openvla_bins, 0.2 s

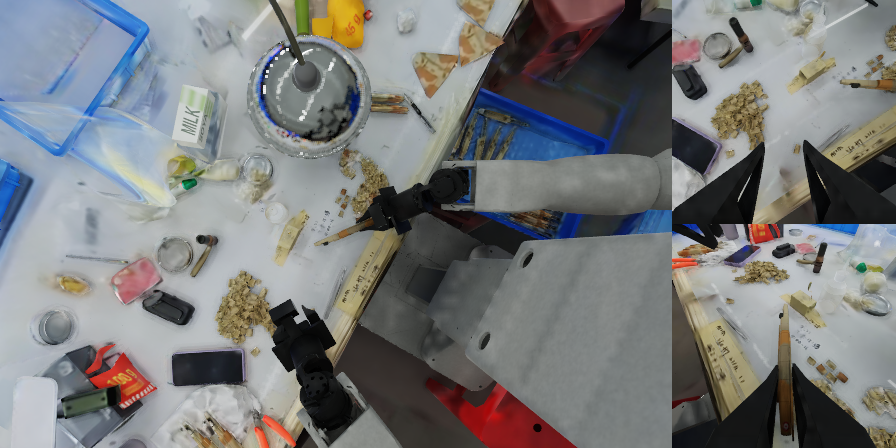R 60 2 810, -75 36 55, -39 -92 8, 16. L -84 188 734, -32 -38 87, 87 -48 11, 46. Camera 868, 0 -8 -100

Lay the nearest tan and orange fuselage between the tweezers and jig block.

115 143 130 128 129 119 25 134 128 135 118 137 135 127
